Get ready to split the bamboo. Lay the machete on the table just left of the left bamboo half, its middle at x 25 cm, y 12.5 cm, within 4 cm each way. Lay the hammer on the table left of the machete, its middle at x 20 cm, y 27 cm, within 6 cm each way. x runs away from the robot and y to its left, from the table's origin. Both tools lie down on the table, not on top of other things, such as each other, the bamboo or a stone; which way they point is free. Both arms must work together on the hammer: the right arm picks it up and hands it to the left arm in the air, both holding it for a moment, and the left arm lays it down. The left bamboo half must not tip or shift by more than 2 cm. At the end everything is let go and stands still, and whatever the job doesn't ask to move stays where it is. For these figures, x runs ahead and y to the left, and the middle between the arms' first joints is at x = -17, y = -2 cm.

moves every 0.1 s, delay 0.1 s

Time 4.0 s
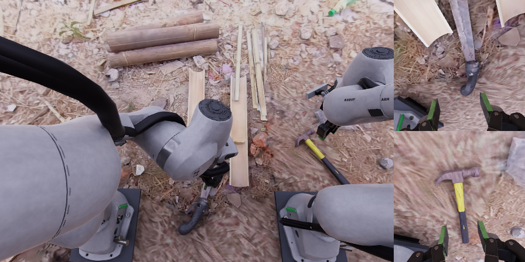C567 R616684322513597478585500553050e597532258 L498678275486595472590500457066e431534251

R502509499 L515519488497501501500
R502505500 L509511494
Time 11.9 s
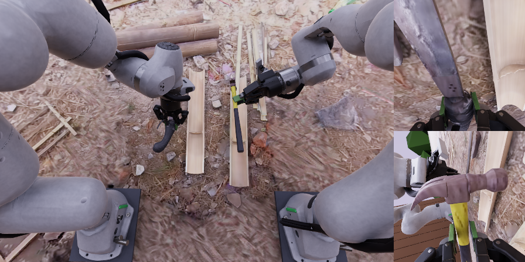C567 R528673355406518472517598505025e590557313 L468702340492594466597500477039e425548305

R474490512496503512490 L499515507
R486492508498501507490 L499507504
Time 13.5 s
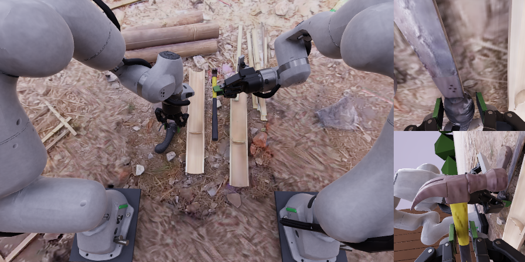C567 R511670362403502476501600501025e588565319 L468712342492594466597500477060e426555313

R500495501
R500495501
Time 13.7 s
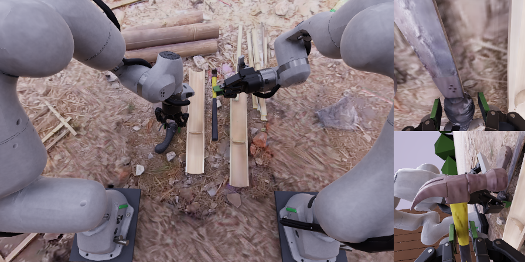C567 R511670362403502476501600501025e588565319 L468712342492594467597500477060e426555313

R500495500
R500496500
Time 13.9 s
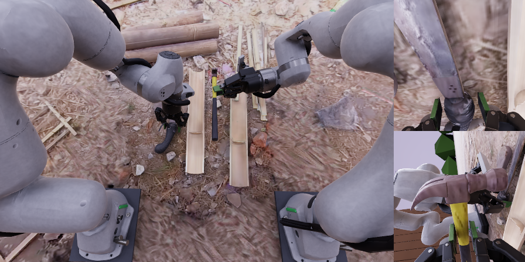C567 R511669362403501476501600500025e588565319 L468712342492594467597500477060e426555313

R500497500
hold
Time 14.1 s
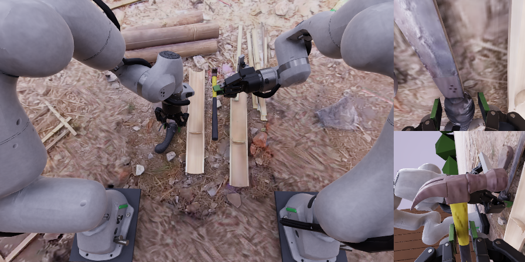C567 R511669362403501476501600500025e588565319 L468712342492594466597500477060e426555313

hold
hold
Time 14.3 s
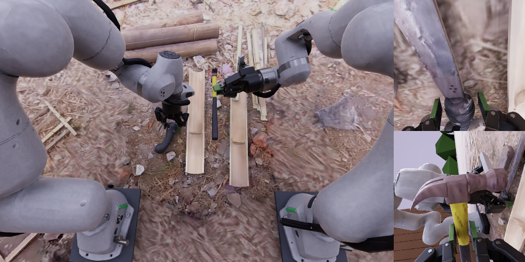C567 R511669362403501476501600500025e588565319 L468712342492594466597500477060e426555313

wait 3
L501486505
L502472510
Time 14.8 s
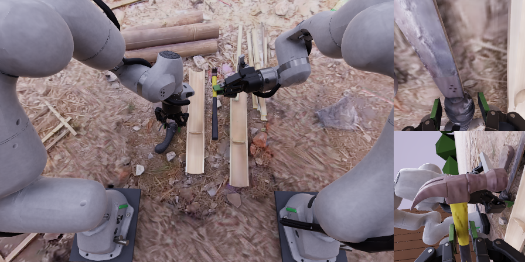C567 R511669362403501476501600500025e588565319 L468709343492594467597500477060e425553311

L503462513500499494500
L504464511499497487500
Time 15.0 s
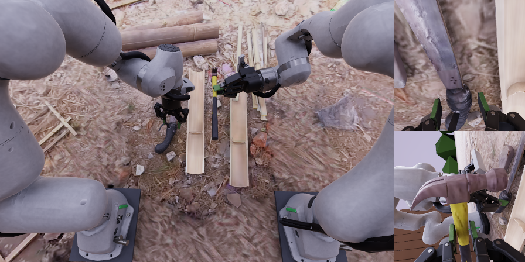C567 R511669362403501476501600500025e588565319 L469702346494594467597498477060e424550308

L502474508499496482500
L502478507499496481500
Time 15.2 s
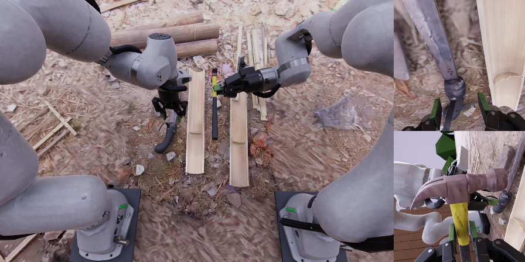C567 R511669362403500476501600500025e588565319 L469696348508594466597485480060e420547304

L508479506499496480500
L508478507500496480500
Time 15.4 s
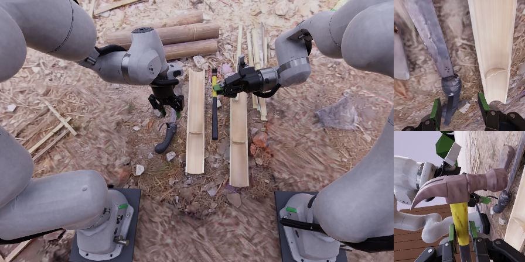C567 R511669362403500476501600500025e588565319 L470692349522591466594471483060e416545301

L507478507500497480500
L508478505499497480500
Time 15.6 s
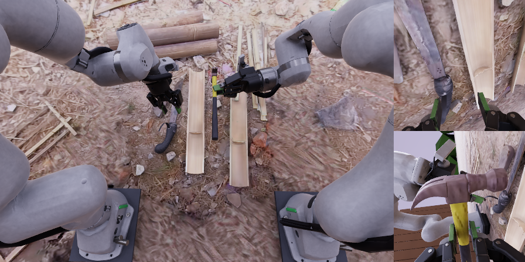C567 R511669362403500476501600500025e588565319 L472687351536587467589458485060e412544300

L511478507499496480500
L511479508499496480500
